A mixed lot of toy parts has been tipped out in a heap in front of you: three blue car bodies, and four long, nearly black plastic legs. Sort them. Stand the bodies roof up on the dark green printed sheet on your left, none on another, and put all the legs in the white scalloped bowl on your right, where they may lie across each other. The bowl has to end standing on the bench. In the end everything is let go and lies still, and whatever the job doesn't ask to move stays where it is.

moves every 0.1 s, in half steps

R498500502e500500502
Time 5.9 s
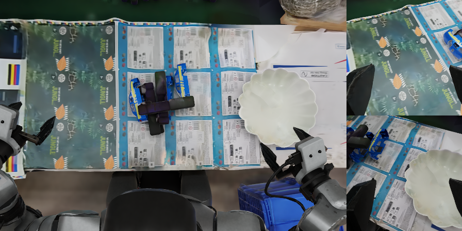C582 R569665261465559573591503541080e572659195 L434670276533560573593494463080e428665213

R494502506500496502500e500502506
R487504513500492504500e503506512
R477508521502486506500e503510520
R469510528502482508500e503512526
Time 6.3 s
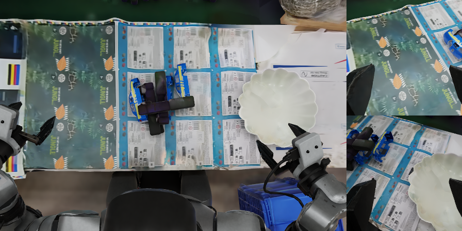C582 R566666264459557572589506546080e572660198 L434670276533560573593494463080e428665213

R461512532502478510500e506512532
R454514536500476510500e506512540
R446514541500472508500e506512546
R438516541500468508500e505512552
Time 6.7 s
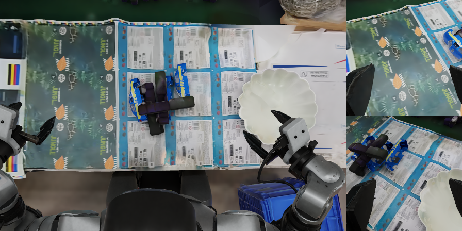C582 R557668270445552565580511559080e573663205 L434670276533560573593494463080e428665213

R430518539500464506500e503510554
R424518538500460504500e503508558
R418518536500458502500e501504562
R413520532498456498500e499502566
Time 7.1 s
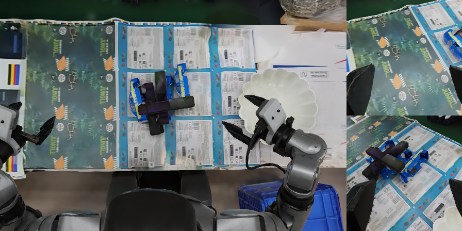C582 R543670278429549550563514576080e573665216 L434670276533560573593494463080e428665213

R411520526498456494500e497498566
R413522520498456490500e497492566
R417526514499454486500e495490564
R420528510499454484500e493486564
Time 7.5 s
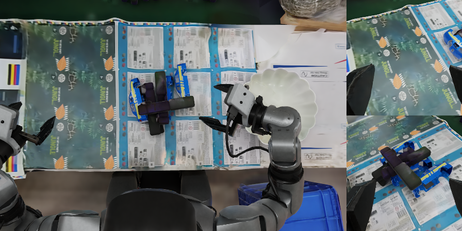C582 R528674281420553529541512590080e572663228 L434670276533560573593494463080e428665213

R426530504501456480500e491482563
R434530499501458476500e491478559
R444532499503460474500e489476557
R456534498505464472500e489474553
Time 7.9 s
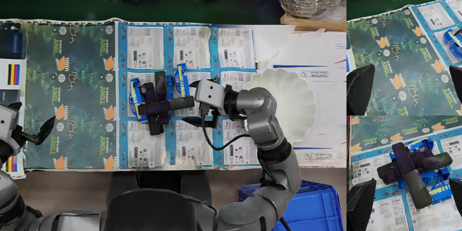C582 R517679281424564509518508598080e570660239 L434670276533560573593494463080e428665213

R466534500505466470500e488472549
R474532501507468470500e488470545
R484530501507472470500e488470541
R492528502507476472500e490470535
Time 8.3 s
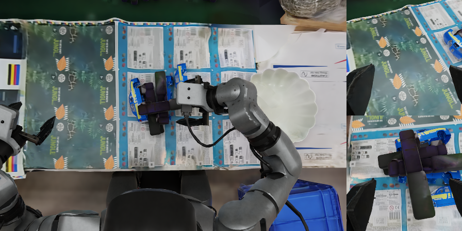C582 R513685281434575498503506600080e568656246 L434670276533560573593494463080e428665213

R498524506509478474500e489472531
R502520508509480476500e491474526
R504514510509484480500e491476522
R505508512507488484500e493478518
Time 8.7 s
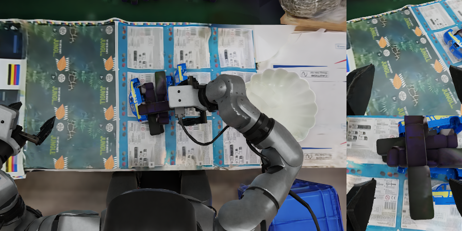C582 R514690281448585492491504599080e567651250 L434670276533560573593494463080e428665213

R505502512507490488500e495482514
R503496512508494492500e496488510
R500492510508496496500e498492506
R497488512506498500500
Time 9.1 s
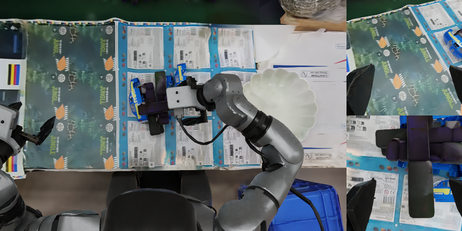C582 R515692281453588491488504599080e566650252 L434670276533560573593494463080e428665213

R497486512506498502500
R495484512506498502500
R494484510508498502500
R496488508
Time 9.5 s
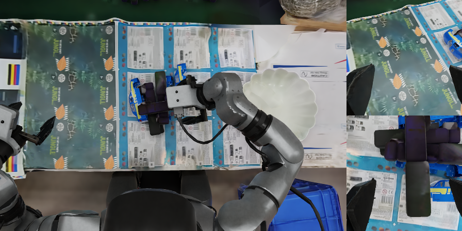C582 R514691281453588492487503599080e566649252 L434670276533560573593494463080e428665213

R496492506
R498494506
R500496504
hold
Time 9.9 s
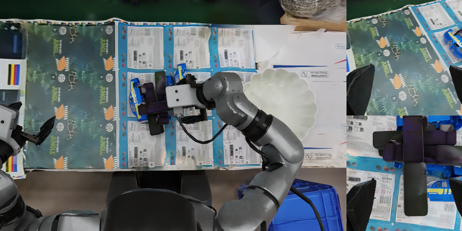C582 R514691282453588493487501599080e566649252 L434670276533560573593494463080e428665213

hold
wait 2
R496504500500500500485
R490508502500500500485
R488512503500500500477
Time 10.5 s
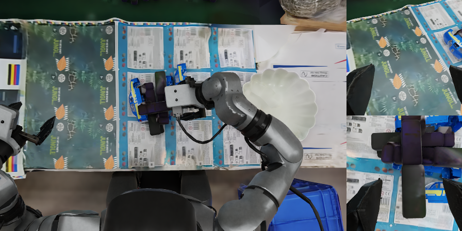C582 R513691283452588494487500599062e566650252 L434670276533560573593494463080e428665213

R488516503500500500484
R488522499500500498492
R486530497
R488536495
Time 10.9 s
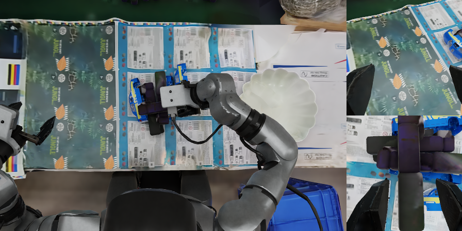C582 R511694283452588495487499599050e564651253 L434670276533560573593494463080e428665213

R488538495
R488532495
R492526494
R494520494
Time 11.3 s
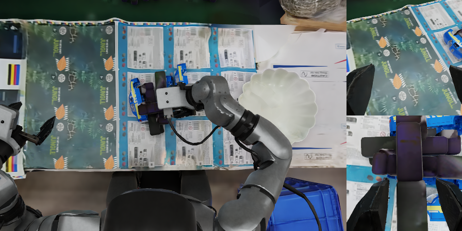C582 R509698283452588495487499599050e562654253 L434670276533560573593494463080e428665213

R496514494498498500460
R498510494498498500460
R500508496498498500465
R500506496498500500471
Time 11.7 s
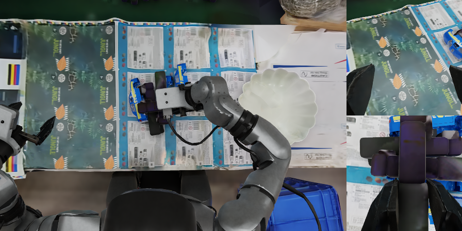C582 R508699283452588495487498599029e562654253 L434670276533560573593494463080e428665213

R500506494496500498471
R500506494496500498471
R502464494
R502422496
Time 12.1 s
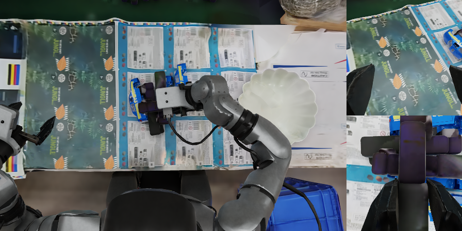C582 R509696283454588495487499599029e562652253 L434670276533560573593494463080e428665213

R528394497500516504490
R556392497500532508490
R546430496500526508490
R512464495500510508490
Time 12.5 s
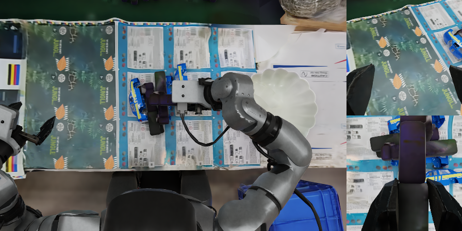C582 R517681283452588502501498600029e568646252 L434670276533560573593494463080e428665213

R494488496
R498494500
R498496500
R498496500
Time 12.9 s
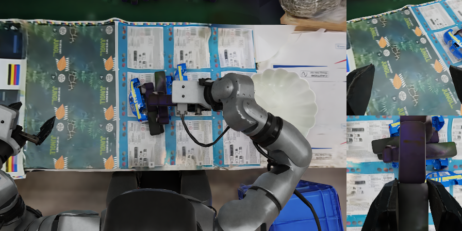C582 R516681283451587502501499600029e569646251 L434670276533560573593494463080e428665213

hold
hold
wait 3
R504500504500502500490e502500498
R513504513498508506490e506508492
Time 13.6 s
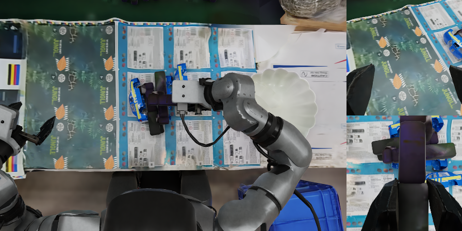C582 R516680283450586502502499600029e569646251 L434670276533560573593494463080e428665213

R529508527499518512490e513516479
R552514544501528518490e520524467
R577518554503536522490e524526457
R603524557507544522490e527526447
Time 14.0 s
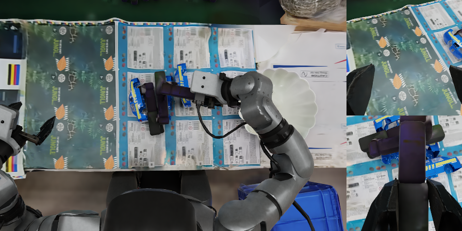C582 R526685289441580509520503598029e572651244 L434670276533560573593494463080e428665213

R631528552509550518490e527524441
R654530539513552513490e527518435
R671532520514554507490e525512433
R680530497514552499490e523506431
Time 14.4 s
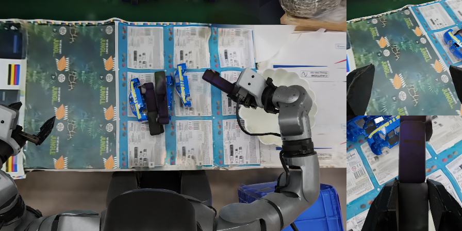C582 R553693292442575531551503586029e577654232 L434670276533560573593494463080e428665213

R677524479514550493490e519500437
R665518466512544489490e515494443
R642510457511536487490e514492451
R610504461509526488490e510490463
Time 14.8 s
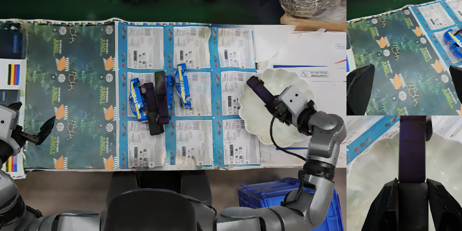C582 R580698285456576548571496570029e579654222 L434670276533560573593494463080e428665213

R573498472506516490490e507492478
R537494488504508494490e504494492
R516496495
R508500496
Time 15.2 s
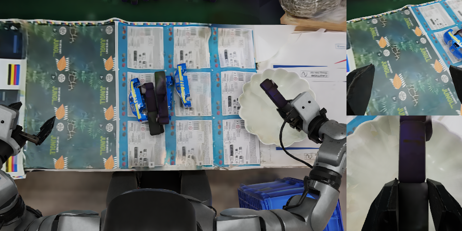C582 R586697284461575553575493566029e580654220 L434670276533560573593494463080e428665213

R506502496
R506502496
R506502496
R504502496
R502502496
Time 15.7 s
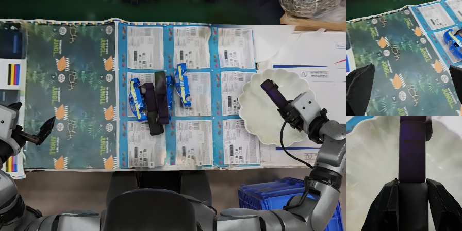C582 R587697283462576553575492566029e580654220 L434670276533560573593494463080e428665213

hold
hold
hold
hold
R500512500498498500490
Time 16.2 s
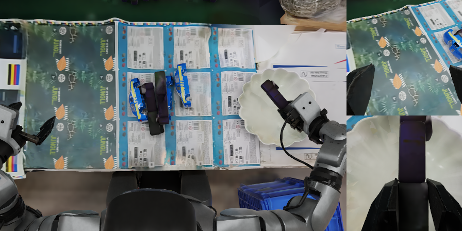C582 R587698283462576552575492566029e580654220 L434670276533560573593494463080e428665213

R500524500
R500534498498496500490
R498540494
R500530496
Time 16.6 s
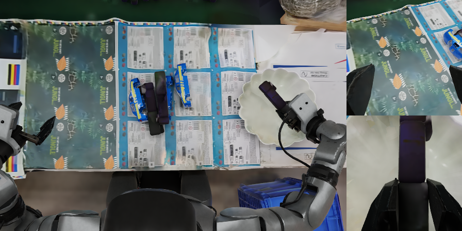C582 R587702283461576552574492567029e579655222 L434670276533560573593494463080e428665213

R498528496
R498532498498498500490
R496538498
R498540496498496500490
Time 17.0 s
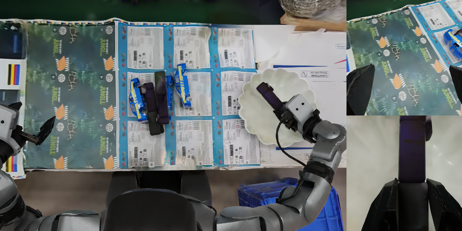C582 R587707283461576551573492568029e578657224 L434670276533560573593494463080e428665213

R498530494
R498522494
R496520494
R494516496496498502514
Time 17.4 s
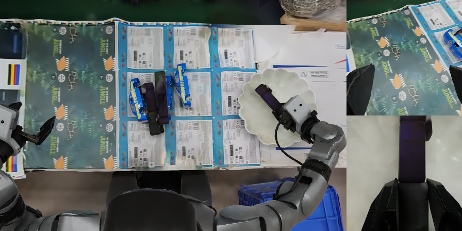C582 R587710283461577551573492568030e577658227 L434670276533560573593494463080e428665213

R494510496496498500512
R496508496498498500510
R494506496
R496506498
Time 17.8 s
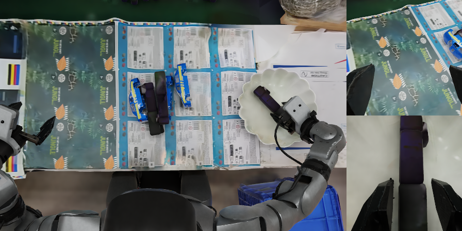C582 R587710283461577550572492569040e577658226 L434670276533560573593494463080e428665213

R494506498
R505474486
R519442471
R503408484506486498500
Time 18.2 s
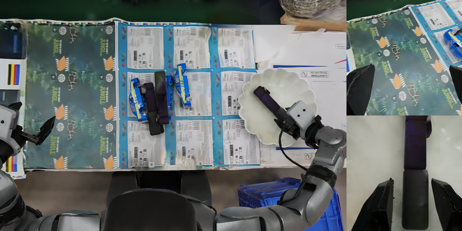C582 R589708278461579547572493569040e578657223 L434670276533560573593494463080e428665213

R480392507516472493500
R465390514519462489505
R465392512519460487505
R477426511514474493500
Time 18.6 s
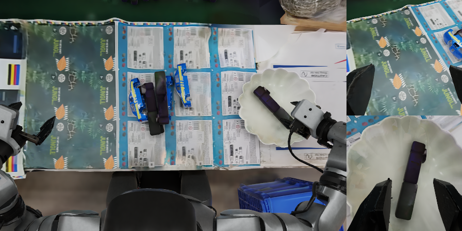C582 R585689279457578545554482583045e582649217 L434670276533560573593494463080e428665213

R488462509508488500500
R498486506
R500490506
R502492504
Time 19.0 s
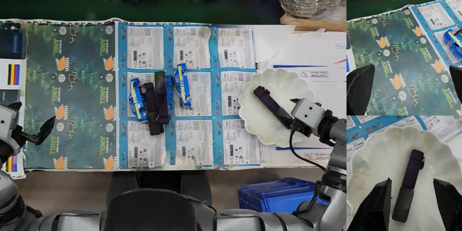C582 R584687279455578544551481584045e582648218 L434670276533560573593494463080e428665213

R502492502
R502492502
R502494502
hold
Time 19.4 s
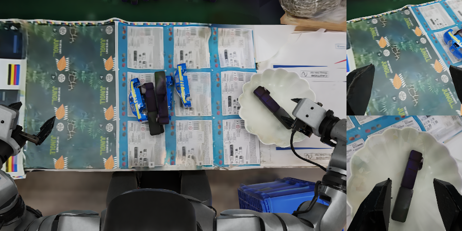C582 R584686280455577545551481584045e582648218 L434670276533560573593494463080e428665213

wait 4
R494504502500496498500e500502502
R474512507502484494500e496508508
R443526515502466490500e493516518
R409540518503448484500e489526531
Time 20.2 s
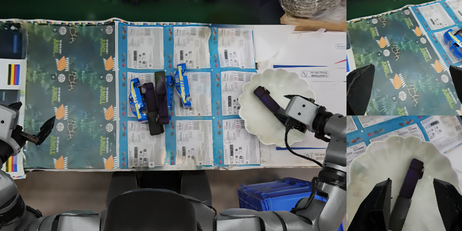C582 R578687282452577541540477589045e582649220 L434670276533560573593494463080e428665213

R379548520505432478500e484530541
R355546517511416471500e478532551
R338540514518402467500e473530561
R328534502526392465500e467526568
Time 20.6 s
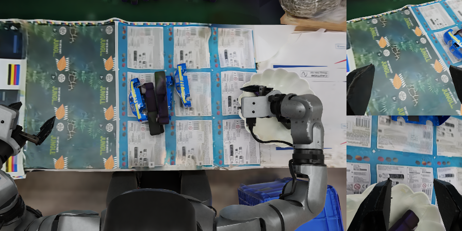C582 R552692287448582524487465593045e578654230 L434670276533560573593494463080e428665213

R325524490532386462500e463518570
R333518476538384460500e459510572
R346512465542386462500e455504570
R366508458544392464500e455498564
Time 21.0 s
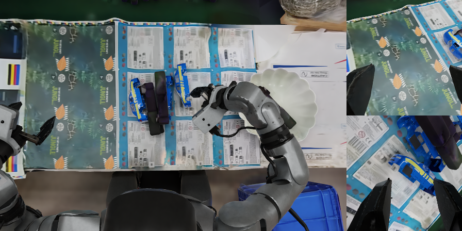C582 R524693285455589512426456552045e571655242 L434670276533560573593494463080e428665213

R388506457542402468500e457494556
R414506458539416472500e462492546
R438506465529434479500e470492536
R461506476519456485500e479494523
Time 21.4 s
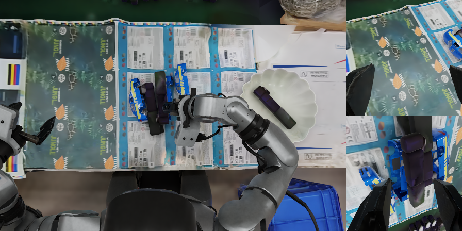C582 R510693280463592512407463503045e565654250 L434670276533560573593494463080e428665213

R479504487510478492500e487498513
R488502493504490498500
R490500496502494500500
R490500496
